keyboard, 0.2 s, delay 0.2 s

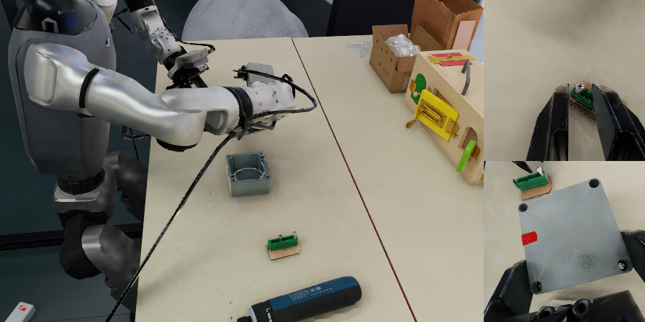R 6 505 712, -29 71 64, 92 2 40, 75. L -76 539 836, 61 58 -54, -66 -1 -75, 18. Camera 580, 0 65 76, 100 -1 0

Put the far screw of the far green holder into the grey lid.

R> x15 L> d2 f4 s2 x1
